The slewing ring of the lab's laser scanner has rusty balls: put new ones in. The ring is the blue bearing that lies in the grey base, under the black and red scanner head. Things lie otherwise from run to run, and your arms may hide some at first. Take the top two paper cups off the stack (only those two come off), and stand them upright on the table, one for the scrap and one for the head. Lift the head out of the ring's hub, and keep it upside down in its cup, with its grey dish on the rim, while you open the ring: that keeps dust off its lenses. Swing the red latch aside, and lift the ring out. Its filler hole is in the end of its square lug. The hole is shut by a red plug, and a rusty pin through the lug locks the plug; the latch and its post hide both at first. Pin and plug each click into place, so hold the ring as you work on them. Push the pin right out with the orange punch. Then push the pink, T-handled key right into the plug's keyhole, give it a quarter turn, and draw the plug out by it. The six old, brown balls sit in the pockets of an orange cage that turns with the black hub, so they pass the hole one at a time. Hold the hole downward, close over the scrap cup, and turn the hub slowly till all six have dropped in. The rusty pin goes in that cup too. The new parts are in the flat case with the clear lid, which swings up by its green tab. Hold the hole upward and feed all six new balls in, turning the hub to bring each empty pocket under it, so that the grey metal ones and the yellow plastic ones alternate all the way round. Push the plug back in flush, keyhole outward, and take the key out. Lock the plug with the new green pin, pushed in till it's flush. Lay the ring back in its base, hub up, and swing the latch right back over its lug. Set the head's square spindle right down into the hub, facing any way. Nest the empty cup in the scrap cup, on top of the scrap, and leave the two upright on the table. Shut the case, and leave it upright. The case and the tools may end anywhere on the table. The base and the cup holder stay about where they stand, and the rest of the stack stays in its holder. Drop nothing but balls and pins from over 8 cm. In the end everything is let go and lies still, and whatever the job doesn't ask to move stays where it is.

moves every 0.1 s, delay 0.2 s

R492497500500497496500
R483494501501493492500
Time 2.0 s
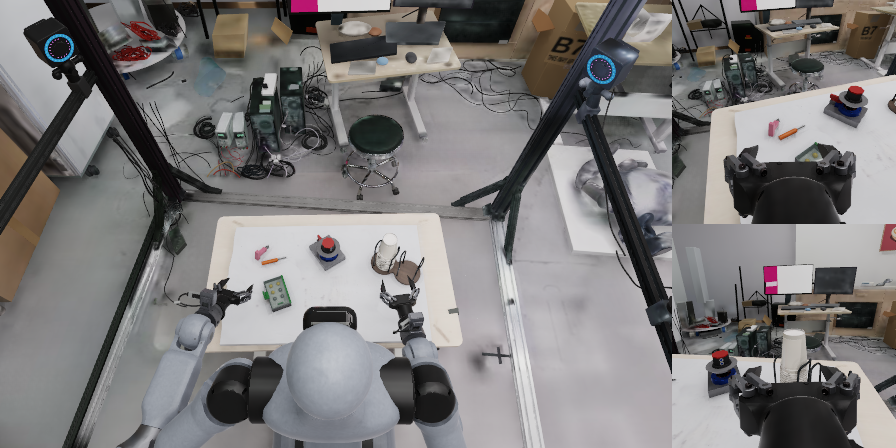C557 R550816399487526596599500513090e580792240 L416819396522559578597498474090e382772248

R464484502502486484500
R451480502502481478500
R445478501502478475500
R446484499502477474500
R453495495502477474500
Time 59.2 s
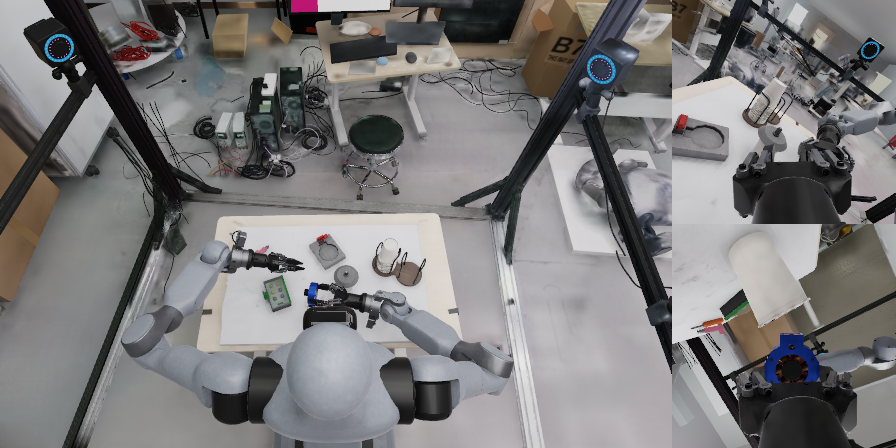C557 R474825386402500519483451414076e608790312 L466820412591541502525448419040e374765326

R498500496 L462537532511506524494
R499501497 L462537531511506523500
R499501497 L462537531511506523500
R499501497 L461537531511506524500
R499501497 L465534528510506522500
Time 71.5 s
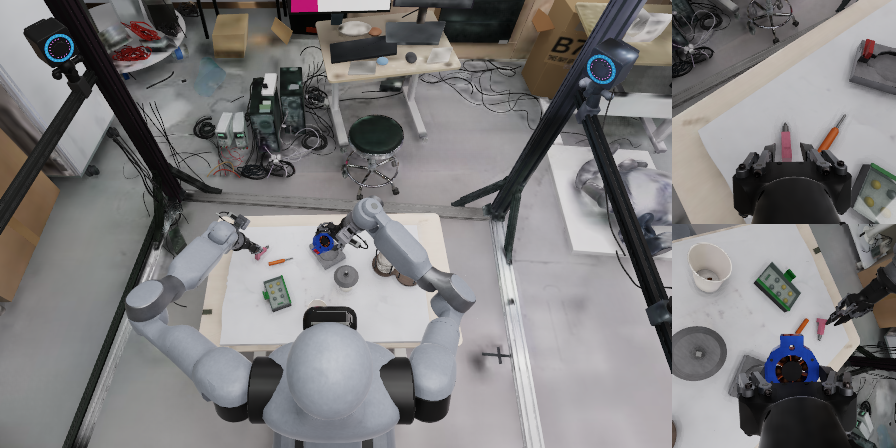C557 R486818434450585513428450549076e583774359 L421850445524591534583500444038e376747340

hold
hold
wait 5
L502513504
L505525509
L506531507
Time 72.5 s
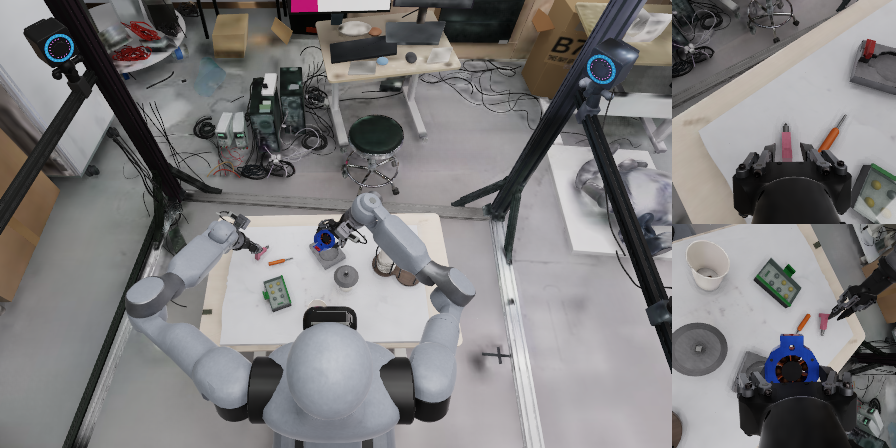C557 R486818435451586512428452551076e583770361 L421851447523591535583500444038e378746343

L504528507500499500500
L501519505e511501511
L501513502e508496510
L497505502500501501462
L498502501500500500462
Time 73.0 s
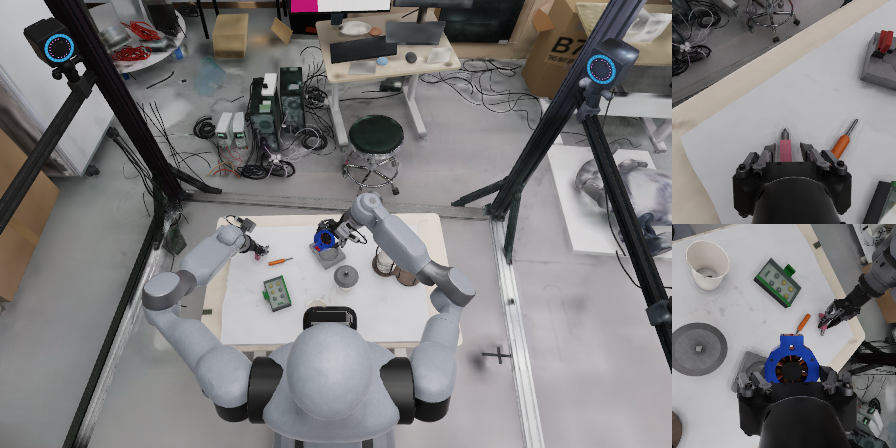C557 R486818435451586512428452551076e583770361 L424863450524591535583500444038e383750348

L498500500500500500474
L500500500500500500485e501496502
L500500499500500500485
L500500500500500500485
hold
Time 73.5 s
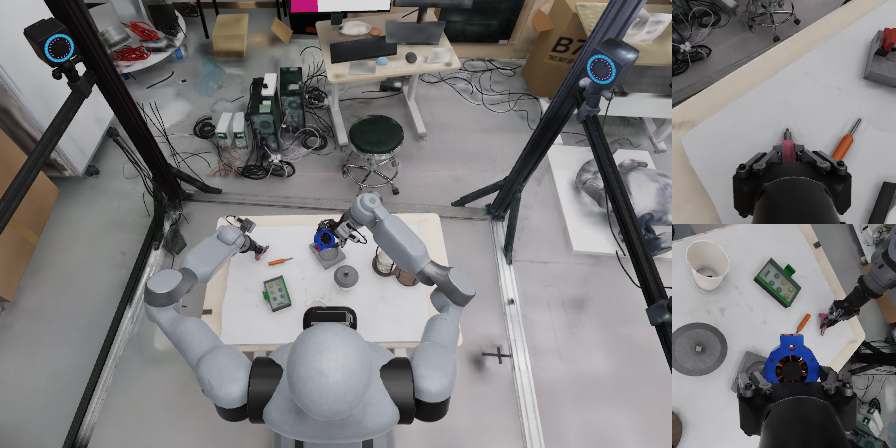C557 R486818435451586512428452551076e583770361 L423863451524591535583500444016e383748349

hold
L500495498
L499489498
L499478496
L500470494500500501490
L510467488502501502490e485476490
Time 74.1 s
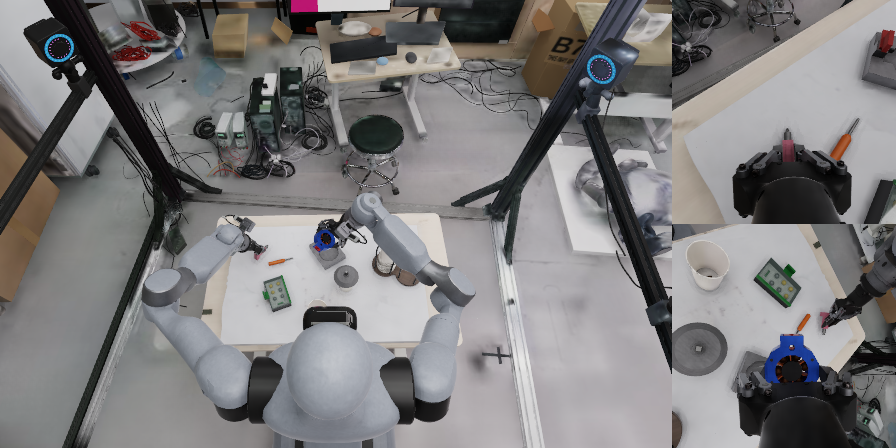C557 R486818435451586512428452551076e583770361 L422859449523591535583500444016e382745348

L520469483504501503490e485476489
L530475473505502506490
L536478469506503507490
L542478467506504506490
L541476468506503505490e496489497
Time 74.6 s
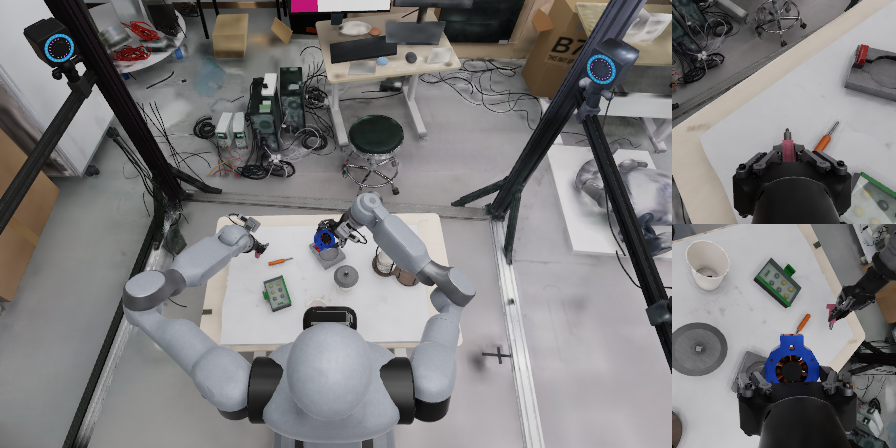C557 R486818435451586512428452551076e583770361 L430846442514590542583512445016e376738343

L540475468506502505490e500487502
L539475469507503507490
L541474469506503507490
L543472469506503506490
L542468472507503506490
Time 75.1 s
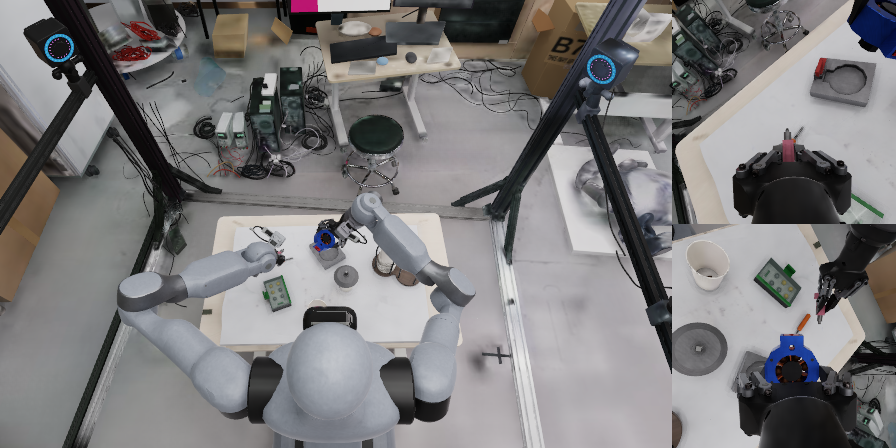C557 R486818435451586512428452551076e583770361 L447834428504586551579529446017e377734344

L542468472506503506490e522485525
L543466473506503506490e529479530
L541464474507503507490
L538471481506503505490
L535477489504503503490e537479526
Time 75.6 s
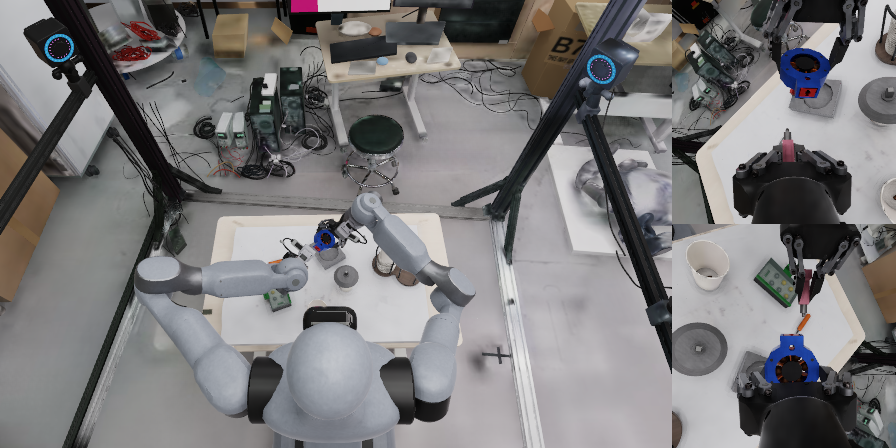C557 R486818435451586512428452551076e583770361 L466817416493579560574544449017e387729355

L523488503503501502490e530476519
L515496513
L504502510
L501500504e503494501
Le501494500
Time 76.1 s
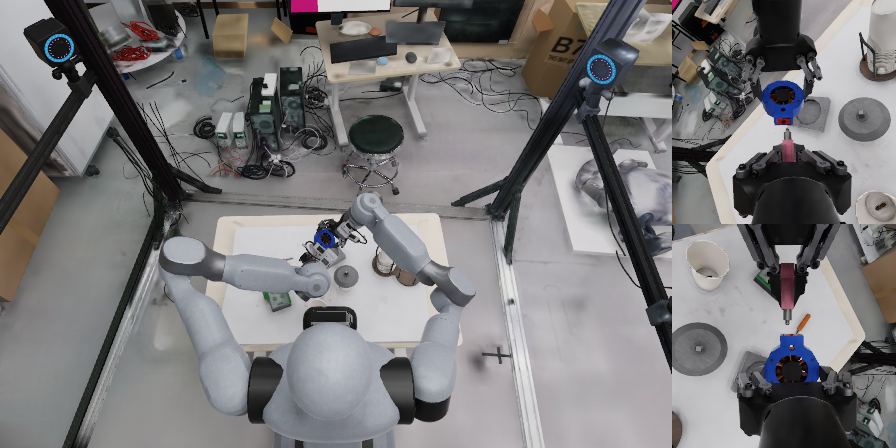C557 R486818435451586512428452551076e583770361 L477812417492577564571549450017e399723365

hold
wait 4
L500499501
L500499503499500500490e509478502
L500498505e512471503
L499495508500500502490
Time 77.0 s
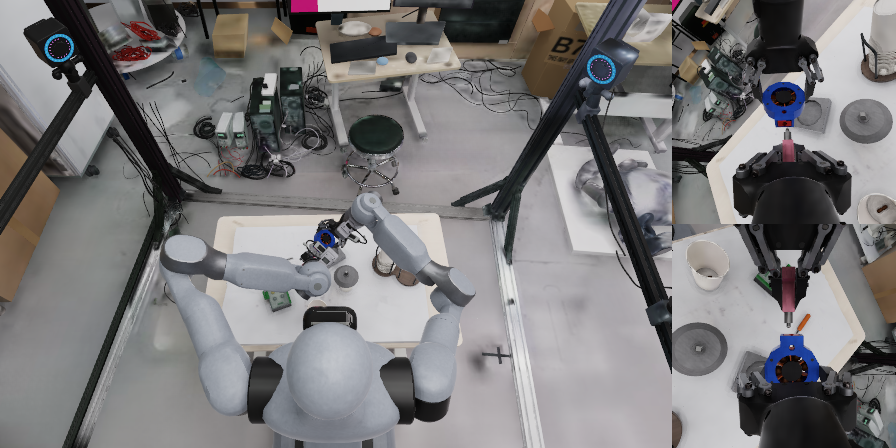C557 R486818435451586512428452551076e583770361 L478813416493578563572547449017e401719365

L499499505
L502500504e513481502
L502501504e515476502
L501498507
L500500505
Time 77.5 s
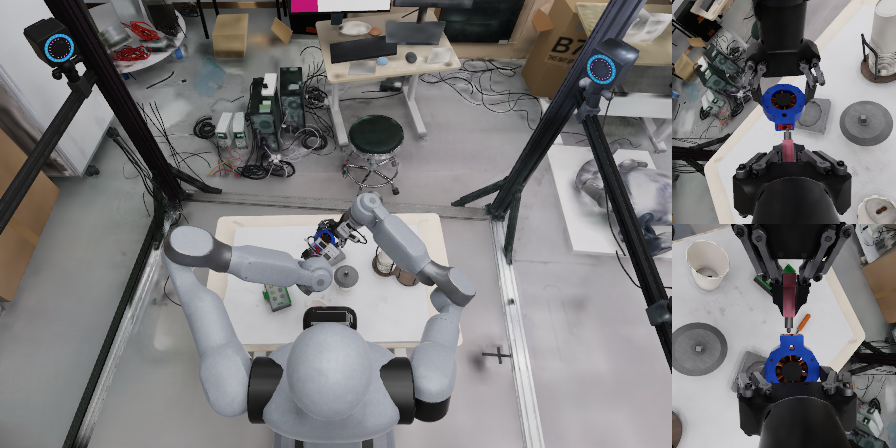C557 R486818435451586512428452551076e583770361 L478812419492578562571548449017e406710366

L501500504e510487501
L502501503e512484501
L501500503
L500500502
hold
